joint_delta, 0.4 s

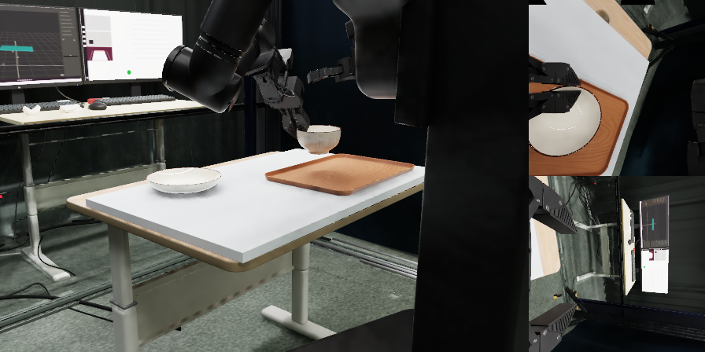R joints 3 -8 -4 -121 -8 37 7, 588 -243 238, 96 13 -27, 13 -99 0, 108. L joints -23 23 -38 -117 47 73 11, 413 -62 114, 38 -53 -76, -74 -67 9, 9. Camera -705 659 321, 85 -47 -24, -48 -88 0

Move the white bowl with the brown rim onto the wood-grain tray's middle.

L412459380609470436447491
